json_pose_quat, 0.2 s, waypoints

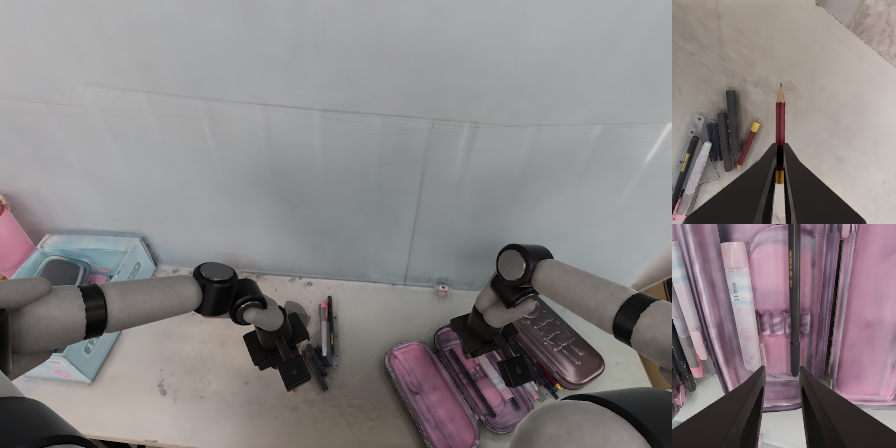R 376 -261 69, 0 0 -100, -33 94 0, 26. L 336 94 83, -18 -11 -98, -47 88 -1, 5. Camera -4 -13 792, 71 2 -70, 1 -100 -2
{"right": {"position": [0.376, -0.261, 0.069], "rotation": [0.001, 0.168, -0.986, 0.000], "gripper": 0.026}, "left": {"position": [0.336, 0.094, 0.083], "rotation": [0.102, 0.239, -0.965, 0.032], "gripper": 0.005}}

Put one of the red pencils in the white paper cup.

{"right": {"position": [0.384, -0.233, 0.068], "rotation": [0.002, 0.155, -0.988, 0.000]}, "left": {"position": [0.352, 0.107, 0.098], "rotation": [0.055, 0.218, -0.974, 0.019], "gripper": 0.000}}
